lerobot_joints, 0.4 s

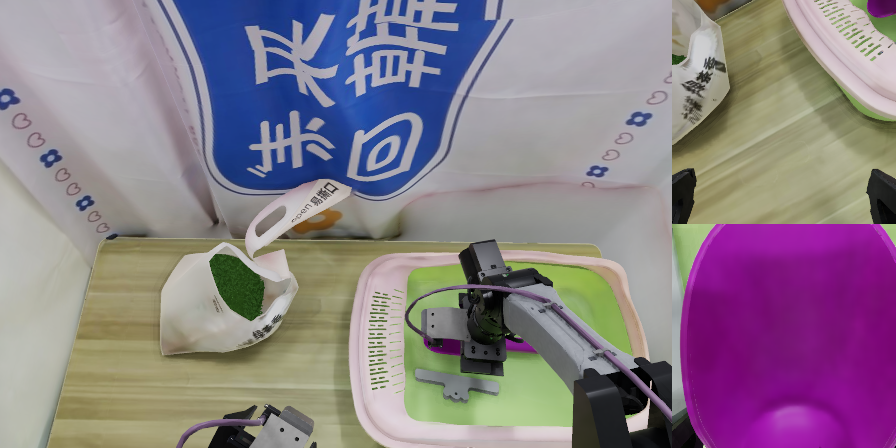R joints 15 109 67 -49 0 -73, 313 -226 41, -2 0 -100, 100 -3 -2, 82. L joints -84 67 49 -49 -42 -46, 135 76 194, 69 -22 -69, -43 -89 -14, 89. Camera 71 -5 943, 45 3 -89, 6 -100 0
{"right_j1.pos": 15.0, "right_j2.pos": 109.4, "right_j3.pos": 67.2, "right_j4.pos": -49.0, "right_j5.pos": 0.1, "right_j6.pos": -73.2, "right_grip.pos": 92, "left_j1.pos": -84.4, "left_j2.pos": 67.0, "left_j3.pos": 48.9, "left_j4.pos": -49.0, "left_j5.pos": -41.7, "left_j6.pos": -46.4, "left_grip.pos": 99}

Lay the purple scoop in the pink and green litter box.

{"right_j1.pos": 15.2, "right_j2.pos": 107.8, "right_j3.pos": 68.5, "right_j4.pos": -51.9, "right_j5.pos": 0.1, "right_j6.pos": -73.1, "right_grip.pos": 92, "left_j1.pos": -84.4, "left_j2.pos": 67.0, "left_j3.pos": 48.9, "left_j4.pos": -48.9, "left_j5.pos": -41.7, "left_j6.pos": -46.4, "left_grip.pos": 100}
